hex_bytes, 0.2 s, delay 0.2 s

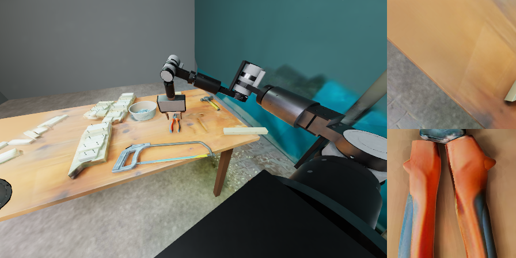R -117 417 638, -3 94 34, 100 0 7, 73. L -620 207 94, -33 82 48, 44 -32 84, 74. Base. Head -34 38. Camera 458, 0 62 78, 100 0 0

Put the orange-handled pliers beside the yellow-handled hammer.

7E48028507F87FB801017800800800800800800000800800800800800
